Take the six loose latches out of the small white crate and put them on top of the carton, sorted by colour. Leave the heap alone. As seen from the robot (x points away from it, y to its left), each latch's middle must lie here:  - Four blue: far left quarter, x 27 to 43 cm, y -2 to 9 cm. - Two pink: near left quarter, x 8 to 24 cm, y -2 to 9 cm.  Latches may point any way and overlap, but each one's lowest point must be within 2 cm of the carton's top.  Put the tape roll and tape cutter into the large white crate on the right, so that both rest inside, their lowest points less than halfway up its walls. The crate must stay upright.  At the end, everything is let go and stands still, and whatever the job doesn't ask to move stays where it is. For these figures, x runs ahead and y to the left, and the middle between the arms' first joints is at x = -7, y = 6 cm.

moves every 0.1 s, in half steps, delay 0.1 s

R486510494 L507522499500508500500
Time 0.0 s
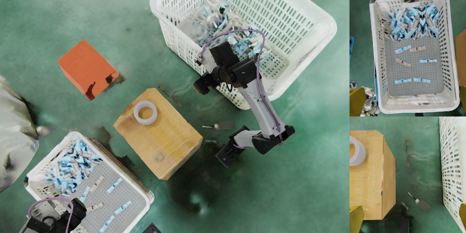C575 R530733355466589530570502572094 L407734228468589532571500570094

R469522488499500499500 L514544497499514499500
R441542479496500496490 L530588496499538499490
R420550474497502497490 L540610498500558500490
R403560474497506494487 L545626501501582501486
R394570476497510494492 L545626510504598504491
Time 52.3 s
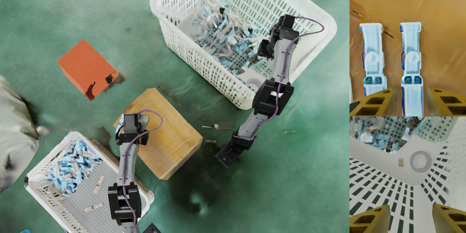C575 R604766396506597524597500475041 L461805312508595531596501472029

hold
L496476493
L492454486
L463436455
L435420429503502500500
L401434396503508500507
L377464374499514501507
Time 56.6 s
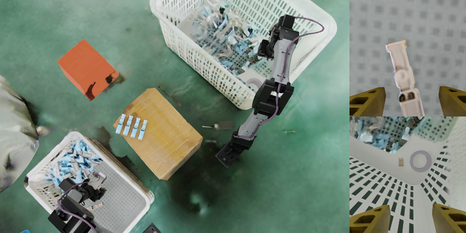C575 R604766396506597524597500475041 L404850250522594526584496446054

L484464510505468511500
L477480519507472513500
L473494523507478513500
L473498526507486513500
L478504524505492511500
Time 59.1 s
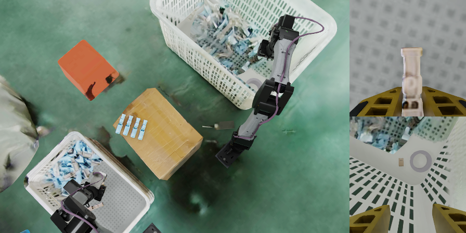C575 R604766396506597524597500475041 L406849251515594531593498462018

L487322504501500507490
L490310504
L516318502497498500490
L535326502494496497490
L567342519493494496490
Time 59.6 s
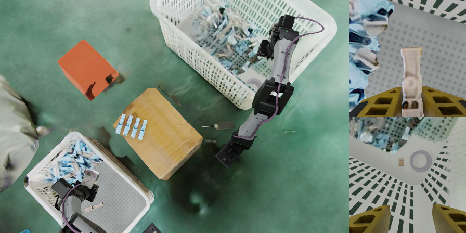C575 R604766396506597524597500475041 L405818253511594533593502462018

L591356529494492497490
L616388544494490497490
L628416552496486498490
L632446557497482500490
L632470557497480500490
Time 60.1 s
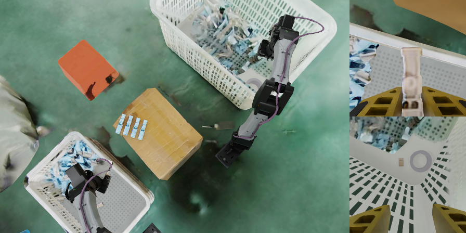C575 R604766396506597524597500475041 L427797264513594531592500461018

L629480559499478501490
L622480569503476506490
L617480579507474507490
L613482586508474506490
L597492590511476506490
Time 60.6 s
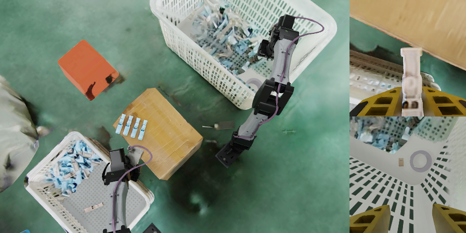C575 R604766396506597524597500475041 L459797274514596526593497463018

L581498591513478505490
L555506578513482505490
L535510572513484505490
L513508560514488506490
L500506552514490506490
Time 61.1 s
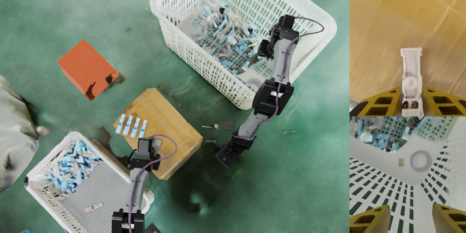C575 R604766396506597524597500475041 L476803284512596525595496468018

L496498545515492505490
L493498542515494505490
L494496537513496505490
L492494530510498504490
L492494527510498504490
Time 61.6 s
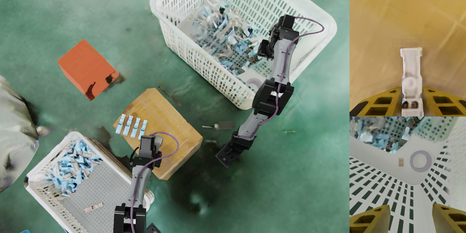C575 R604766396506597524597500475041 L477805288511595528596497471019

L492494524508498506490
L492494524508498506490
L491494522508498506490
L492494521507498504490
L493494518507498504490
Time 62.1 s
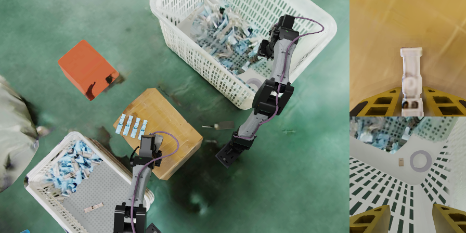C575 R604766396506597524597500475041 L477806289511595529596498471019

L494492517507498504490
L494494514506498503490
L495494513507500502490
L497494511
L500494506
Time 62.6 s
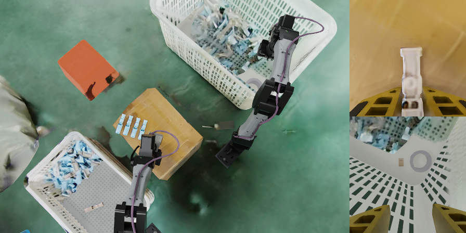C575 R604766396506597524597500475041 L476805291508595531596501472019

L500496497
L502498493
L502498490
L503498489
L502498490496502498514
L502498490496500498512
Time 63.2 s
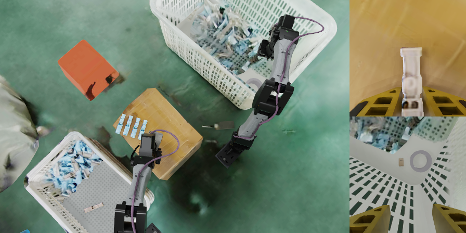C575 R604766396506597524597500475041 L476805292508594533596502472019

L500498492497500500510
L502496496
L501496499
L501496499
L497472494
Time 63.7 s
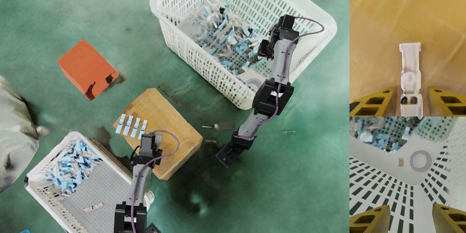C575 R604766396506597524597500475041 L476806291508595531596501472030

L493450487
L464430462501496499500
L439420442503492500500
L403440413501462499508
L384472390497438500508
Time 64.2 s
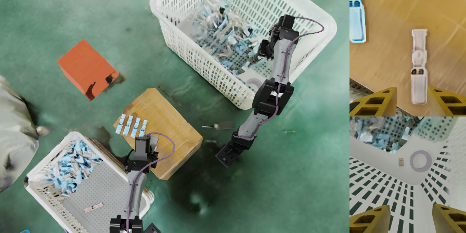C575 R604766396506597524597500475041 L470795286507594534597502476031

L385500386493416498511
L388508397494402500507
L393508411497394500510
L396506417499390501506
L397504418499386501509
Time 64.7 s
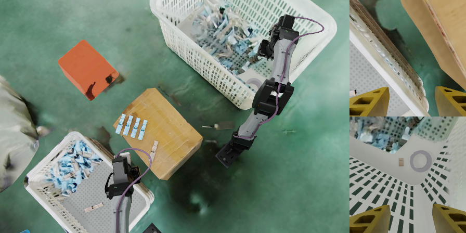C575 R604766396506597524597500475041 L451793267493595532598500520046

L399504417500384503506
L402508414500384503509
L403510410497384503506
L403520407497384503500
L402526406497384503500
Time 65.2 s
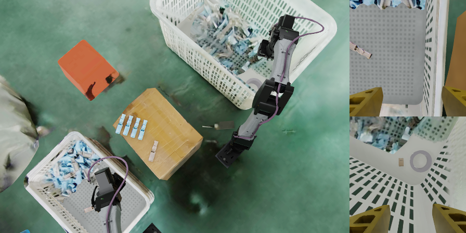C575 R604766396506597524597500475041 L430793251474595519556500583059

L403550402496386504500
L406572399493386501500
L417610408493394501500
L424632420496402504500
L440654443498434507500
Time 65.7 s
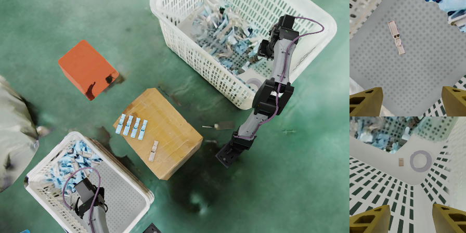C575 R604766396506597524597500475041 L412805233471595494490503599059

L451662461500460511500
L455654476503480514500
L452644488505490517500
L448612495507494519500
L449588499505498517500
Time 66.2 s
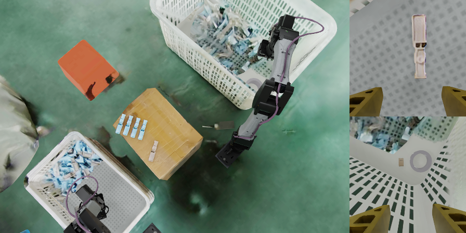C575 R604766396506597524597500475041 L407837224475596485468506595059

L456560498504500516500
L460548499503500511500
L469536496501500510500
L479530495498500507500
L490522493
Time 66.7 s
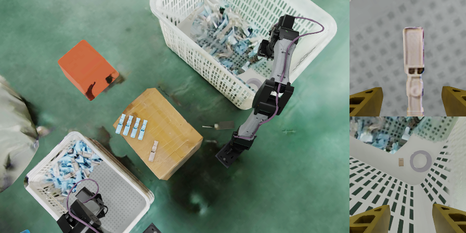C575 R604766396506597524597500475041 L401848225470595489467501594059

L496516490
L497512489
L499512487494498500500
L500512486494498500500
L502514484493498498500
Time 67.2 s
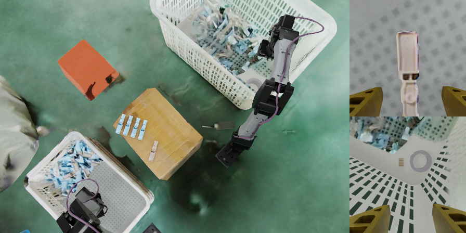C575 R604766396506597524597500475041 L399849225469594490467499595059

L505512485493498498500
L503506489
L499500493
L499500496
hold
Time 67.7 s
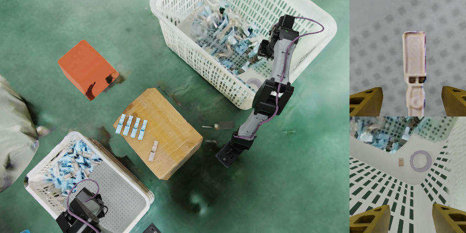C575 R604766396506597524597500475041 L400850224469594488467502594059

hold
hold
hold
L500502503500500500483
L498502507500500500483
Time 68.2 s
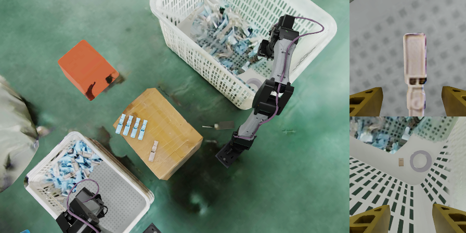C575 R604766396506597524597500475041 L399850224469594487467502594056

L498502507500500500460
L501500504500500500460
L504500502500500500472
L506500500499500499483
L506500500499500499483
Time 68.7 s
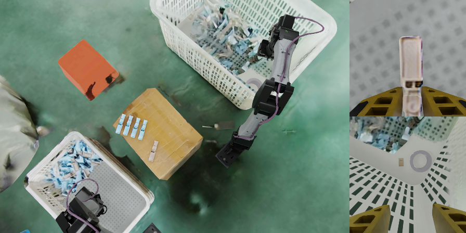C575 R604766396506597524597500475041 L398850224468594487467502594018

L504500499499500499483
L507476502
L510454507
L517400515
L515354524
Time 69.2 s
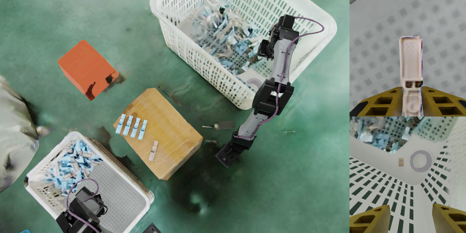C575 R604766396506597524597500475041 L400848224470594486467504594018

L519324529
L532322522500500500490
L558336520494528494490
L573346524492554491490
L590368533490580493490
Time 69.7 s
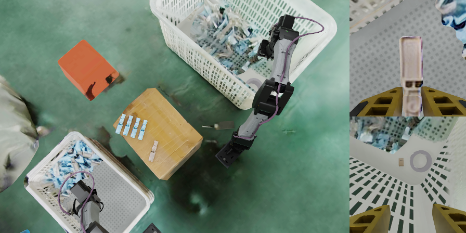C575 R604766396506597524597500475041 L403815232464593493474498597018

L598388545492596491490
L608420555493606493490
L610440560495610491490
L609458565497612494490
L607470566500612494490
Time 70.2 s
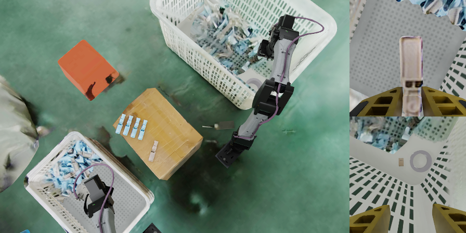C575 R604766396506597524597500475041 L422797242466594509533503594018

L607478569502612496490
L609484570504612496490
L614486573507614496490
L614486579509614495490
L621484589511614495490
